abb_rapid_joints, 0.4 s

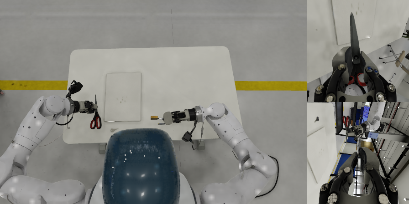R joints -45 -41 26 -80 -124 24 -70, 368 -83 219, -19 98 -3, -17 0 99, 6. L joints 54 -24 -45 -94 -24 12 -54, 442 266 151, 28 -59 -76, 6 -78 63, 17. Camera 29 -18 1306, 36 -1 -93, 2 -100 2
T_ROB_R: MoveAbsJ [-44.5,-40.7,26.4,-79.7,-123.9,24.4,-70.4], vmax, fine, tool0;
T_ROB_R: g_MoveTo 6.5;
T_ROB_L: MoveAbsJ [53.5,-24.0,-45.3,-93.5,-24.0,12.2,-54.3], vmax, fine, tool0;
T_ROB_L: g_MoveTo 16.6;

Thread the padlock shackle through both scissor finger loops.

T_ROB_R: g_MoveTo 0.0;
T_ROB_L: MoveAbsJ [62.6,-21.4,-50.2,-100.6,-38.2,3.7,-47.0], vmax, fine, tool0;
T_ROB_L: g_MoveTo 0.0;
